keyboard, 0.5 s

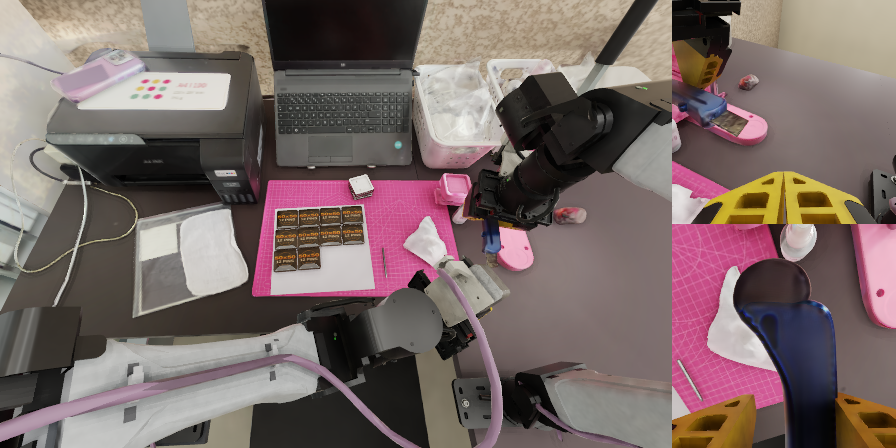R 267 398 233, 6 99 16, 96 -1 -29, 36. L 209 379 94, 92 18 35, 38 -15 -91, 0. Camera 562, 1 88 48, 100 -2 0

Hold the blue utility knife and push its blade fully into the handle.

R> x36 L> d12 f4 w2
